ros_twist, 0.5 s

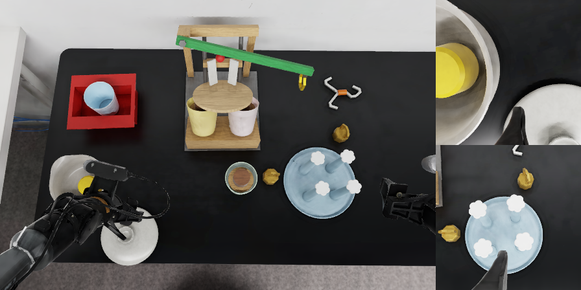R 227 -323 327, 54 -7 -84, -13 -99 0, 86. L 241 208 114, 22 -5 -97, -27 -96 -1, 63. Camera 149 -6 859, 28 -1 -96, -2 -100 0

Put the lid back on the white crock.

right_twist: {linear: {x: 0.000, y: 0.000, z: 0.000}, angular: {x: 0.00, y: 0.00, z: 0.00}}
right_gripper: {position: 0.086}
left_twist: {linear: {x: -0.053, y: -0.007, z: -0.018}, angular: {x: 0.05, y: 0.18, z: -0.01}}
left_gripper: {position: 0.062}
